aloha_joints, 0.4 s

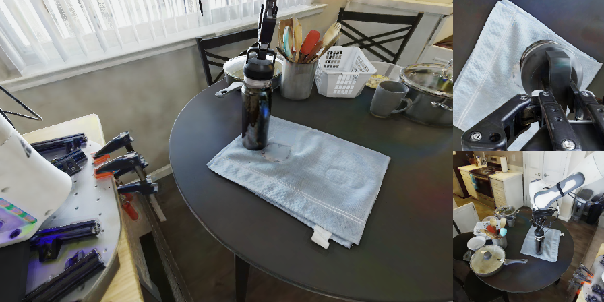R joints -22 17 26 -116 -8 124 44, 558 32 286, -14 1 -99, 57 82 -7, 20. Camera 226 -408 482, 32 65 -69, 87 -49 -5
[-0.378, 0.305, 0.452, -2.020, -0.136, 2.157, 0.768, 0.23]

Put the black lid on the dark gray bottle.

[-0.387, 0.225, 0.447, -2.180, -0.153, 2.353, 0.791, 0.00]
